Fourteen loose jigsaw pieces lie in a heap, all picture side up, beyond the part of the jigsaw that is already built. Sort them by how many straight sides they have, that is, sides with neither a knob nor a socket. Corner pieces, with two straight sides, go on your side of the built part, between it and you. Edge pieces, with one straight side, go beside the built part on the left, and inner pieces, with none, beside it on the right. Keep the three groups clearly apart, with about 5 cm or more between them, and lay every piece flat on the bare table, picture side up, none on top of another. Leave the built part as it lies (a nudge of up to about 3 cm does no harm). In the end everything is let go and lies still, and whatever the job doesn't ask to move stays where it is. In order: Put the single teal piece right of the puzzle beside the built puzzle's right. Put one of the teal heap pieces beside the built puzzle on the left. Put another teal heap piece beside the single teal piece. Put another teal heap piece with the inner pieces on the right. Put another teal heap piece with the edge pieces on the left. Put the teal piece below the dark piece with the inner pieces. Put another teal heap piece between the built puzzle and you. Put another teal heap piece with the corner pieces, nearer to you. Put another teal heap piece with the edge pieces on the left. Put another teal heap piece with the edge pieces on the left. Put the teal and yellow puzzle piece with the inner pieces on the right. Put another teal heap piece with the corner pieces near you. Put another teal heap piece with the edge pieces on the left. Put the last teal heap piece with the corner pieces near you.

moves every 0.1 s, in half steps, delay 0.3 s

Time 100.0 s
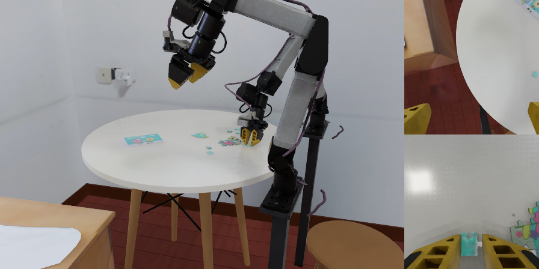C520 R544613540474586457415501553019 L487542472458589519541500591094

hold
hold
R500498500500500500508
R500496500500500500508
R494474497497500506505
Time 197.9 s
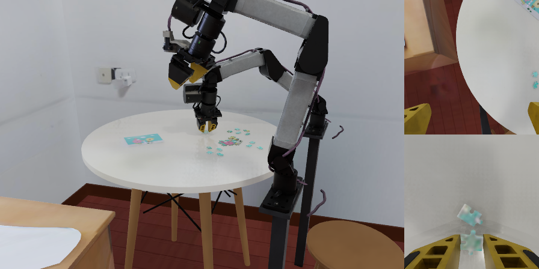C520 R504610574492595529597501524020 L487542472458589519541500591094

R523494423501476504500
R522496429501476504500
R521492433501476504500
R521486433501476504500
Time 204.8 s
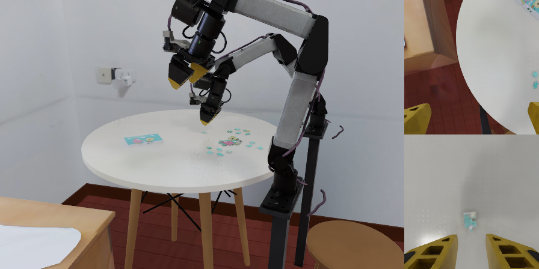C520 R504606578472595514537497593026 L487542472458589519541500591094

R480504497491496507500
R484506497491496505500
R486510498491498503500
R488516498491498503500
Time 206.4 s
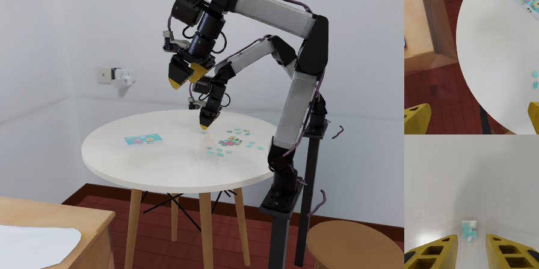C520 R502610578471595511533499594026 L487542472458589519541500591094

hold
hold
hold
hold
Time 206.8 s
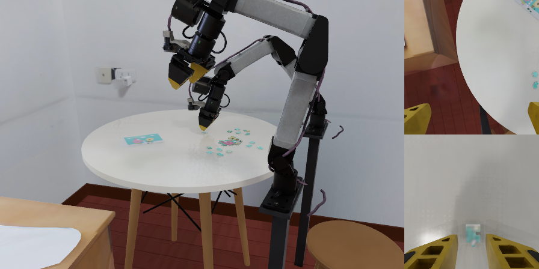C520 R501610578470595509533501594026 L487542472458589519541500591094

R500506502502500498500
R500512502503500496500
R500518502
R497518504503500494500
R498516502
R498512502503500496500
R496504501
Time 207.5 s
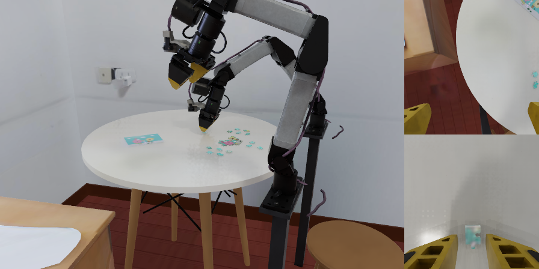C520 R502612578471595510533501594026 L487542472458589519541500591094

R496506501
R496506501
R495506503
R495506503
R496506501
R496506501
R495506503
R498506502
R502506502
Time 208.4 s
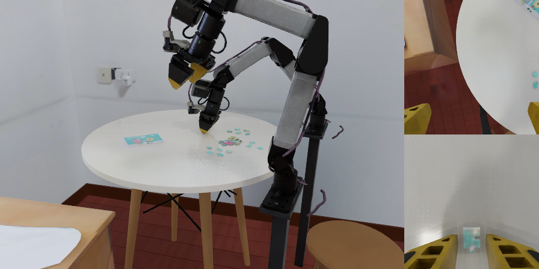C520 R502614578472596510533500594026 L487542472458589519541500591094

R504506503
R504506503
R504506503
R504506503
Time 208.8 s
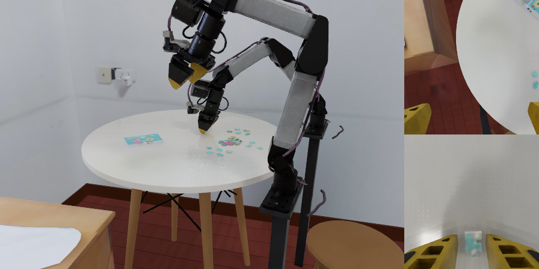C520 R501614578472595510533500594026 L487542472458589519541500591094

R504506503
R504504501501500496485
R504504501501500496485
R506504501501500496491
R508504501
R508504501
R508504501
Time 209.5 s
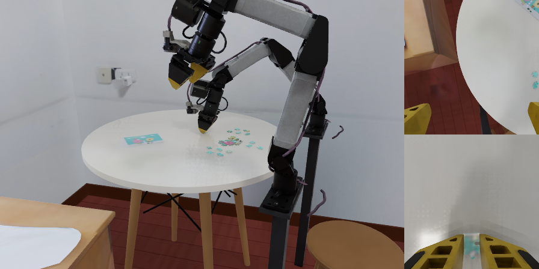C520 R501614578472595510533499594014 L487542472458589519541500591094

R508504501500500498507
R506504501
R506504501
R506504501
R506504501
R506504501
R506504501
R506504501
R508504501
R508504501
R508504501
R506504501
R506504501
R498456500499500508500
R490408498497500520500
R488410498497500520500
R484412497497500520500
R472416495496500524500
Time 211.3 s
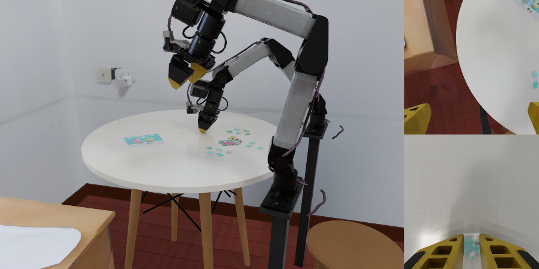C520 R501614578472595510533499594014 L487542472458589519541500591094

R470420495496500524500
R468420495496500524500
R468420495496500526500
R493418479494500523500
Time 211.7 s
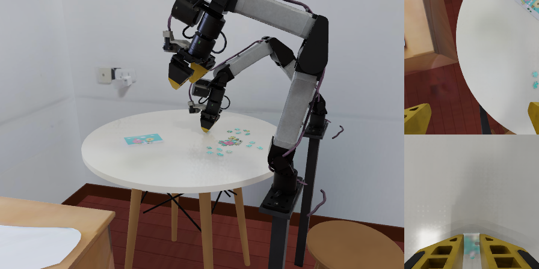C520 R504613579475596511533498594014 L487542472458589519541500591094

R521426461495500519500
R526452464496502512500
R542482454497502506500
R553500450
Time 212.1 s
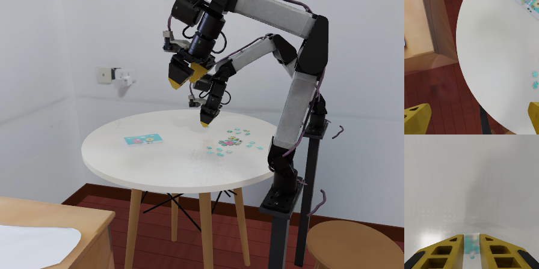C520 R503605578468594510533501594014 L487542472458589519541500591094

R569506451
R568494446495504503500
R560486445494506509500
R560486445494506509500
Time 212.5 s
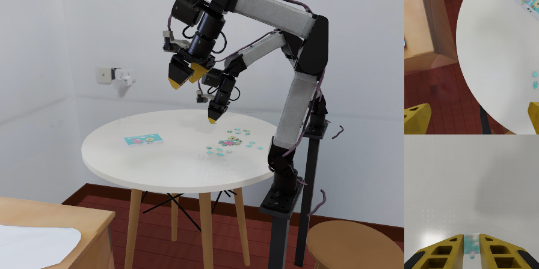C520 R512602573468594509532502595014 L487542472458589519541500591094

R537490462497508508500
R539494460497508508500
R545496461497508506500
R566500454497508504500
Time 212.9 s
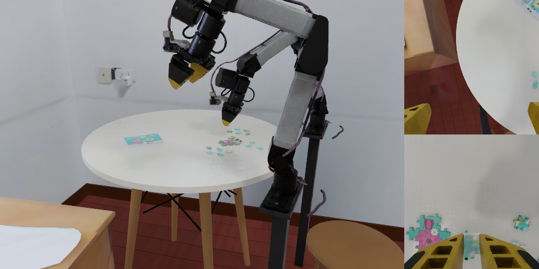C520 R524601565468594508530502595014 L487542472458589519541500591094

R547494461495506503500
R547494463495508505500
R553498464497508504500
R570502457498508502500
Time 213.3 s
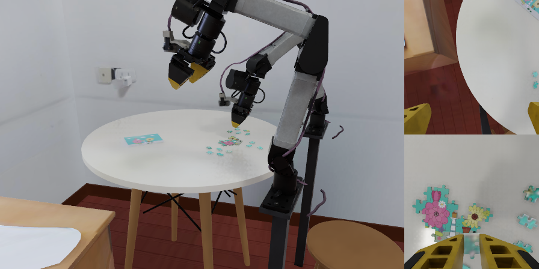C520 R535600557468594507530503595014 L487542472458589519541500591094

R553500462498506502500
R552502466498508502500
R558506469498510502500
R568510467500510500500
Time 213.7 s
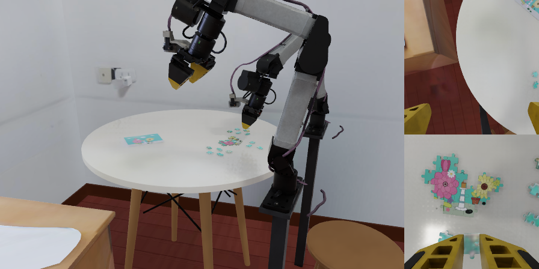C520 R543600552467594506530504595014 L487542472458589519541500591094

R558526467498508500500
R536538482500510500500
R517546493500510502500
R505532495499508504500
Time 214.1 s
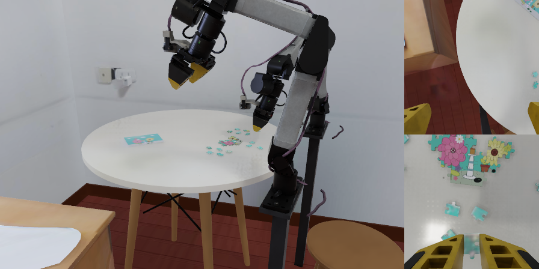C520 R552601546467594505529505595014 L487542472458589519541500591094

R499532492502506502500
R499532494504504499500
R501532496505504497500
R504534499507504495500
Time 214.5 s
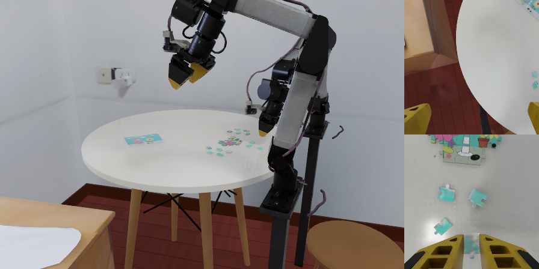C520 R556605546468595506532505595014 L487542472458589519541500591094

R504534501507504495500
R504536501507504495500
R504534501507502495500
R506532501507502495500
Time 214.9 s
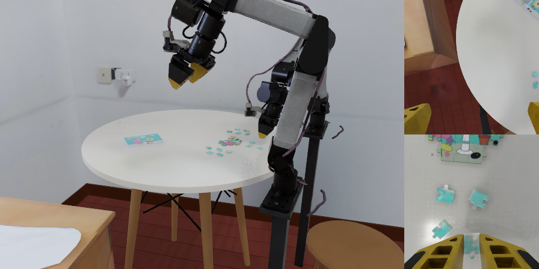C520 R556608545469595507532504595014 L487542472458589519541500591094

R506532501507502495500
R506528501507502495500
R506526501507502497500
R504520501505502497500
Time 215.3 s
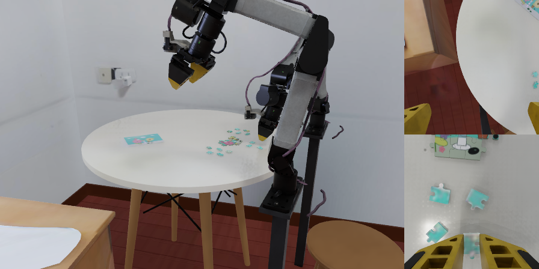C520 R556610546471595508533502595014 L487542472458589519541500591094

R504520501505502497500
R504520501505502497500
R504520501505502497500
R504516499
R502508498
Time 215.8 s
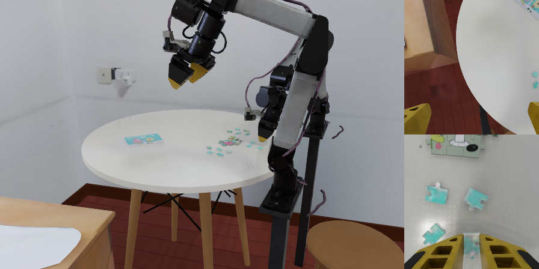C520 R557611546472595509533501595014 L487542472458589519541500591094

hold
hold
hold
hold
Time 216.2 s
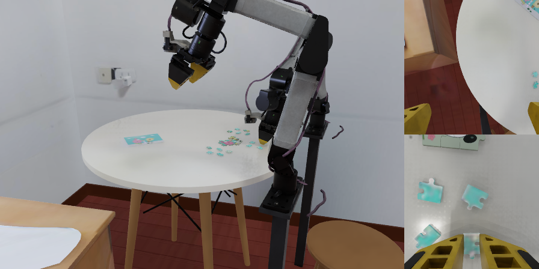C520 R557613546473596511533498594014 L487542472458589519541500591094

hold
R500500500500500500514
R500500500500500500508
R495476495495500507500
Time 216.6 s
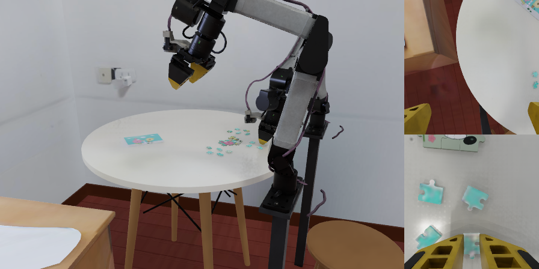C520 R557613546473596511533499594014 L487542472458589519541500591094

R489452490489500514500
R484420485480500521500
R481390483473500530500
R470390495482500523500
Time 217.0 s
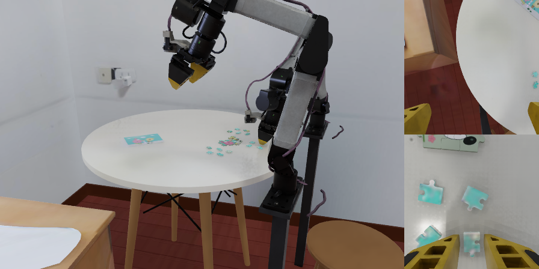C520 R557613546472595511534499594022 L487542472458589519541500591094

R464404510496498513500
R452408522509496506540
R444398531516494503540
R443396535520492499540
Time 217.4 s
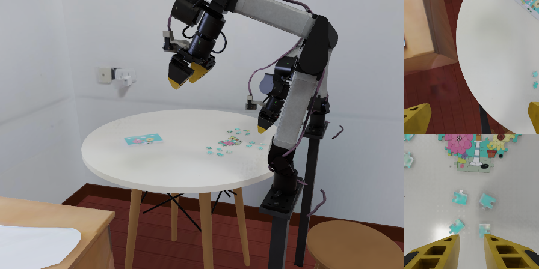C520 R554600543461592502533512594022 L487542472458589519541500591094

R449400538525490496533
R461418538525488494524
R471430538524488492508
R491458531519490493500
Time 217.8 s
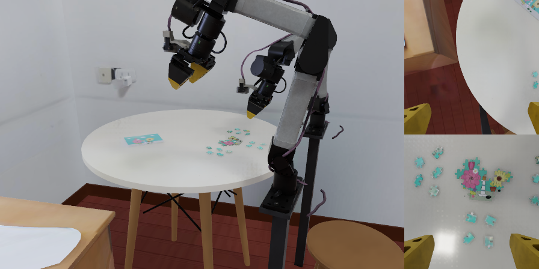C520 R544584545457590505533511594078 L487542472458589519541500591094

R500478522513492494500
R507492517509494493500
R504492513505496497500
R499490508
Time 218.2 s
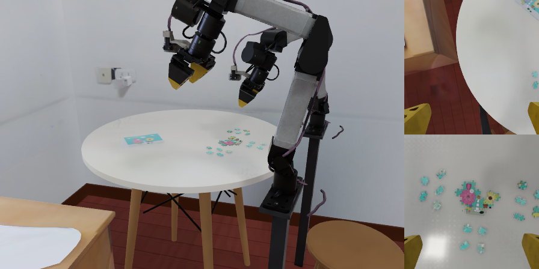C520 R538574549458590511530502595093 L487542472458589519541500591094

R497488506
R497488504
R496490501
R496492501
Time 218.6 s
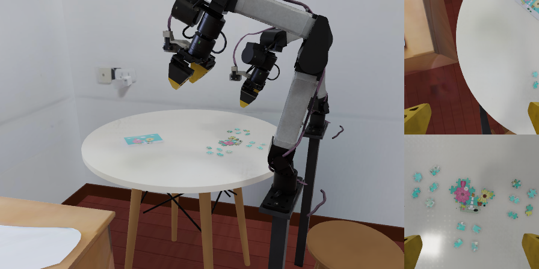C520 R539575550460591513528499596093 L487542472458589519541500591094

R498494500
R500496500
hold
hold
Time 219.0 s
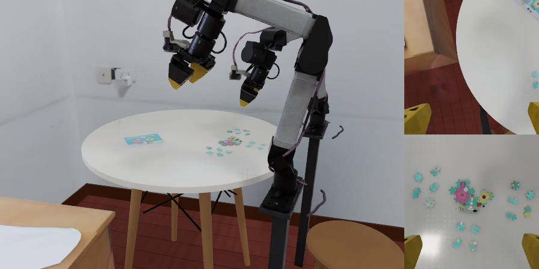C520 R539574550460591513527499596093 L487542472458589519541500591094

hold
hold
hold
hold
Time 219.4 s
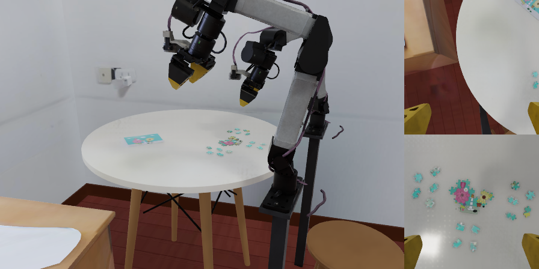C520 R539574550460591513527499596093 L487542472458589519541500591094

hold
hold
hold
hold
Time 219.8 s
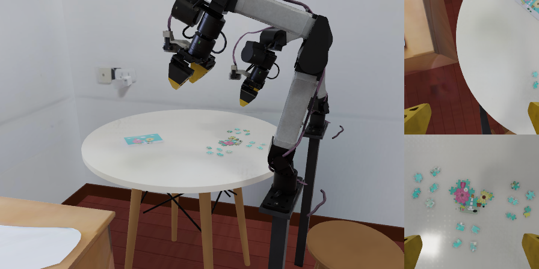C520 R539574550460591513527499596093 L487542472458589519541500591094

hold
hold
hold
hold
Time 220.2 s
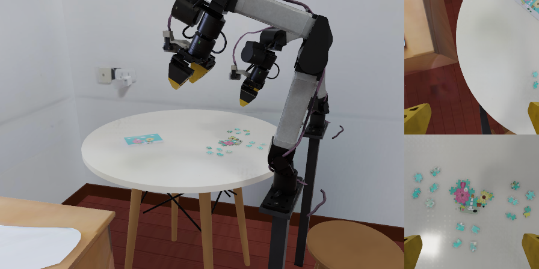C520 R539574550460591513527499596093 L487542472458589519541500591094

done
